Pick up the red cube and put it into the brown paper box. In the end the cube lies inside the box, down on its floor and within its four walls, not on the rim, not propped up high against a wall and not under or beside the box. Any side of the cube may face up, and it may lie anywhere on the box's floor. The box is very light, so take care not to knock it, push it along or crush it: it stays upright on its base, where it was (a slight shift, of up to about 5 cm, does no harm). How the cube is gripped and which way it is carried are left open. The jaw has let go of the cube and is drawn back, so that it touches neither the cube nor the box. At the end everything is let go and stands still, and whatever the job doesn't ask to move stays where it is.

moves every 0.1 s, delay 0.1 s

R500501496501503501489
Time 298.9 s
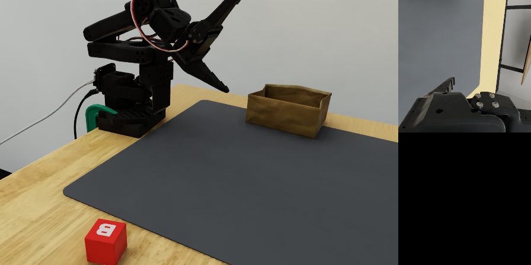C526 R513536368567560456447580528115

R501501491502505502489
R499503479506513504482
R498504469509518506488
R494506462510522506482
R490507458512524506488
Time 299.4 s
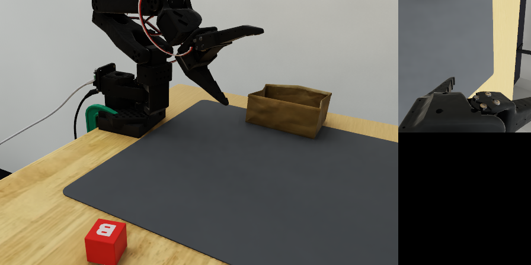C526 R512540359552571452447570548094

R483509453513527506482
R477509450514529505488
R470511451515529504483
R465512454515529504488
R462512460515527503488
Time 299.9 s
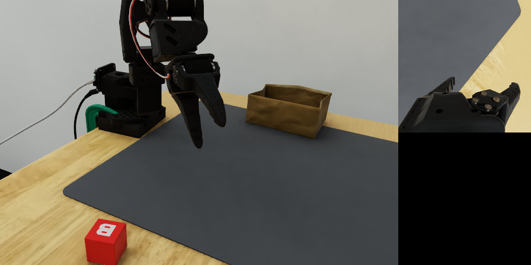C526 R501546334518588457475547585069

R463511466515524502494
R467509473513521501500
R471508479511518500500
R478506485509513500500
R485504490506509500500
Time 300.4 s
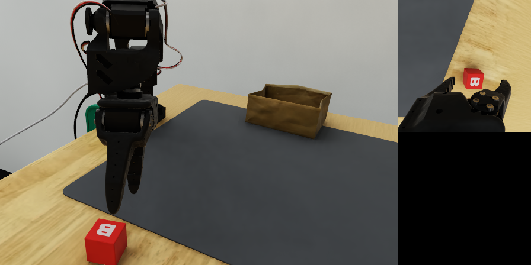C526 R484552320502598479509521597060

R492501494503505500500
R495500497502503500500
R497499498
R497500499
R498499499
